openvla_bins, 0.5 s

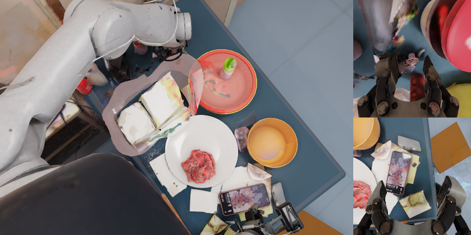R 257 302 831, 51 -6 86, 45 87 -20, 101. L -12 -260 1093, -2 2 100, 100 -9 2, 44. Camera 1032, 0 -22 -98

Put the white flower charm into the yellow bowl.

128 128 127 129 128 126 217 128 127 128 129 128 128 81
